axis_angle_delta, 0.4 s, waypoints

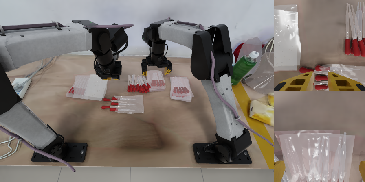R 391 -86 28, -9 -2 -100, 7 -100 1, 94. L 289 120 114, 19 0 -98, 0 -100 0, 16. Camera -79 1 562, 55 2 -83, 1 -100 -2

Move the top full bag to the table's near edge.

right position: 0.0 0.0 -0.8; rotation: -0.39 0.92 0.00 0.3
left position: 0.0 0.1 0.0; rotation: -0.26 -0.59 0.76 0.2; gripper: 1.6
